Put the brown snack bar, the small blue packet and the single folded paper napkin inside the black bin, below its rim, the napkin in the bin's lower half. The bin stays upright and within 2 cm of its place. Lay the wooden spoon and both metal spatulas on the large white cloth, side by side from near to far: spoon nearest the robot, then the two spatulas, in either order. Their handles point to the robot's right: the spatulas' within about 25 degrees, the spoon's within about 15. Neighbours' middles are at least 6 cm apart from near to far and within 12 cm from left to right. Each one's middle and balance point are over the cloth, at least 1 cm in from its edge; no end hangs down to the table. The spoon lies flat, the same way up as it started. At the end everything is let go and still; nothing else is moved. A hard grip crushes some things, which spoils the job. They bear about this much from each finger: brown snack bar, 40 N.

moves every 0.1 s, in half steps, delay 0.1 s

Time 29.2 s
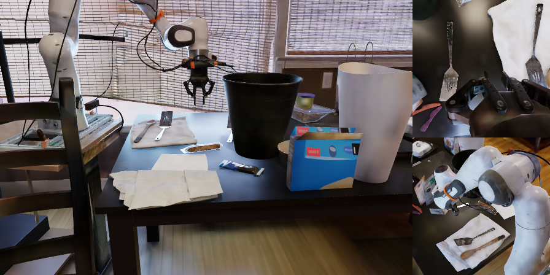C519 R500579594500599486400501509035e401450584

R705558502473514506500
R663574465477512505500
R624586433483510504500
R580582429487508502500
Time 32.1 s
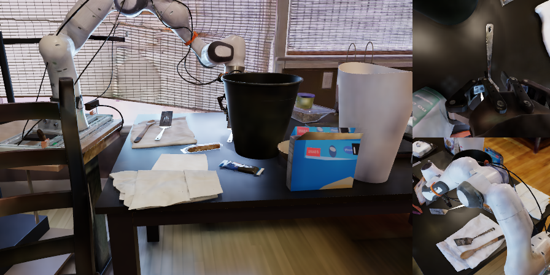C519 R527598585494596475401498517035e427476587

R508566490
R512546492
R514528496
R517518496498500494500
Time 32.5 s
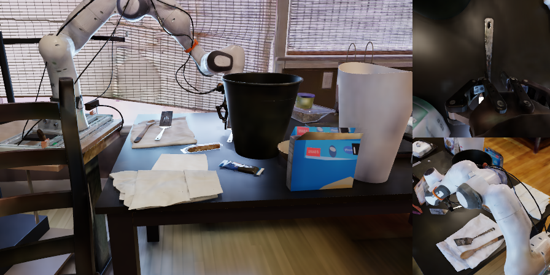C519 R526606584493596475401497517035e429480587

R518514498498500494500
R518514498
R516516499
R516518499
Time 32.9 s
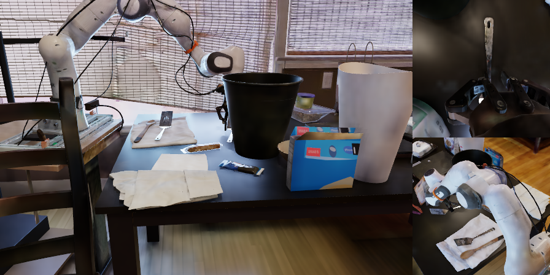C519 R526607584493596474402497518035e429480587

R516518499
R518520498
R518518498
R518520498
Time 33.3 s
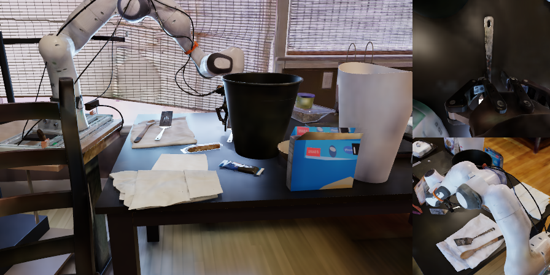C519 R526608584493596474402497518035e429481587

R518520498
R518516498
R519516497
R519516497499498496466
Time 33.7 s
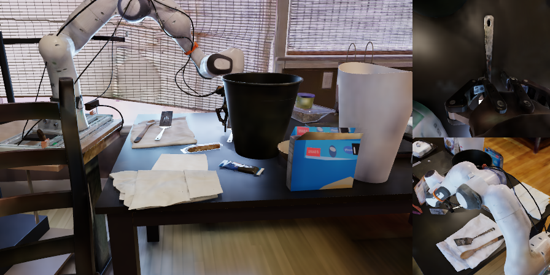C519 R525608584493596475402497518035e429481587

R519516497499498496466
R518512498499498496468
R518514498501498494478
R516514499501498494488
